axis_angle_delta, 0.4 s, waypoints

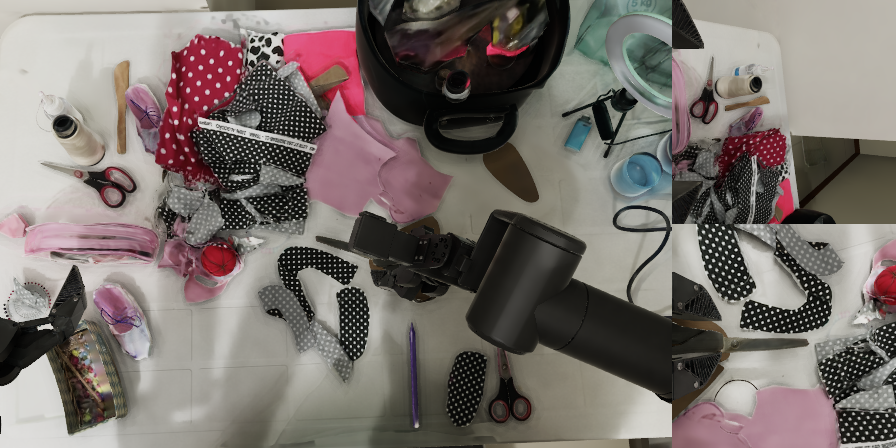R 347 -88 49, 16 33 -93, 91 -42 1, 30. L 378 331 254, 80 -21 -56, -27 -96 -3, 108. Camera 224 0 1029, 18 -2 -98, -12 -99 0

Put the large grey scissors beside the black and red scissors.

right position: -6.5 -9.6 2.4; rotation: 0.01 -0.01 -1.00 23.6; gripper: 0.0
